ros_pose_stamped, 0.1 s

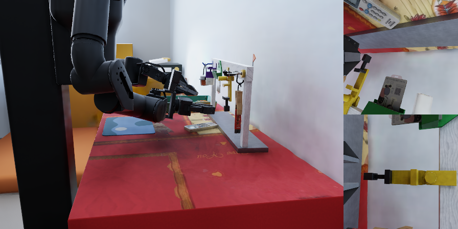R 370 -64 96, 99 -2 -15, -2 -100 1, 30. L 334 46 140, 77 -53 -36, 43 1 90, 0. Camera 73 -1070 334, 15 96 -24, 99 -15 0
right_pose: {position: {x: 0.3701, y: -0.0636, z: 0.0957}, orientation: {x: 0.758, y: -0.003, z: 0.652, w: 0.010}}
right_gripper: {position: 0.0296}
left_pose: {position: {x: 0.3342, y: 0.0460, z: 0.1405}, orientation: {x: 0.675, y: 0.473, z: 0.195, w: 0.532}}
left_gripper: {position: 0.0000}

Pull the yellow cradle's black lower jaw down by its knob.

right_pose: {position: {x: 0.3456, y: -0.0558, z: 0.0829}, orientation: {x: 0.788, y: 0.037, z: 0.614, w: -0.017}}
right_gripper: {position: 0.0443}
left_pose: {position: {x: 0.3342, y: 0.0460, z: 0.1404}, orientation: {x: 0.675, y: 0.473, z: 0.195, w: 0.532}}
